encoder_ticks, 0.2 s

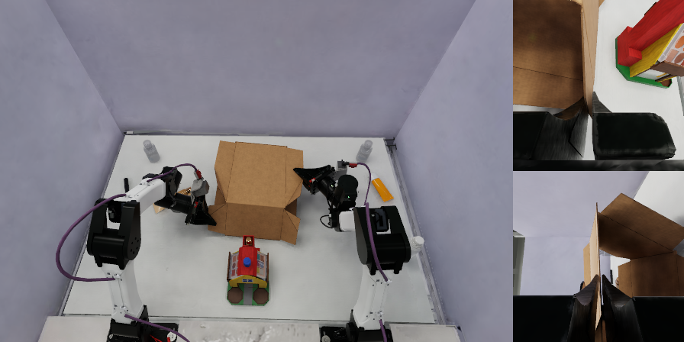R joints 5 119 53 63 -31 85, 495 -156 139, 82 57 -5, 0 -8 -100, 3. L joints -6 119 79 -56 71 72, 333 125 71, -12 -93 -34, -92 -2 39, 3. Camera -86 -35 980, 56 2 -83, 2 -100 -1
2100,3402,2651,2765,1695,3019,3,1977,3402,2948,1414,2851,2869,3

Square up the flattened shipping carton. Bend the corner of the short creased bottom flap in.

2094,3358,2575,2809,1712,3041,0,1958,3463,3034,1291,2817,3134,0
